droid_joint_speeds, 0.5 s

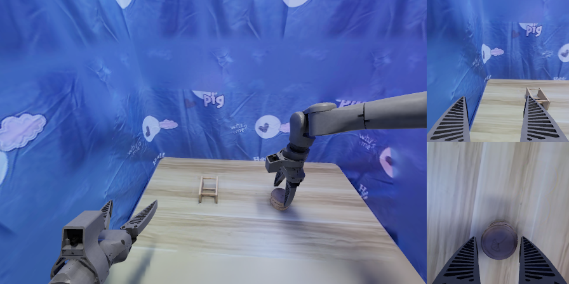R joints 49 -51 -123 -100 23 -36 56, 506 -256 68, -1 0 -100, 100 9 0, 89. L joints 128 -3 -8 -164 -5 16 -6, 350 258 226, 94 0 -35, 0 -100 -1, 119. Base. Camera 50 26 660, 81 0 -58, 0 -100 0

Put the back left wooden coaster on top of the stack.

[0.43, -0.37, -0.15, -0.31, -0.16, 0.04, 0.32, 0.24, 0.00, 0.00, 0.00, 0.00, 0.00, 0.00, 0.00, 0.01, 0.000, 0.000, 0.002]
